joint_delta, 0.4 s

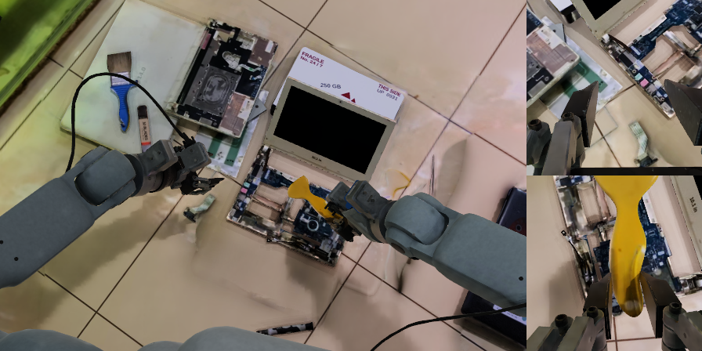R joints -1 48 -79 94 61 -29 -2, 394 -56 146, 15 40 -90, 92 -40 -3, 25. L joints 56 -36 9 -95 -27 25 23, 431 195 168, 40 -47 -78, -78 -63 -2, 55. Camera 97 15 1467, 25 6 -97, 23 -97 0

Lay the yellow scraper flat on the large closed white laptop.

R567570416435398577360484 L456500547479552506565501
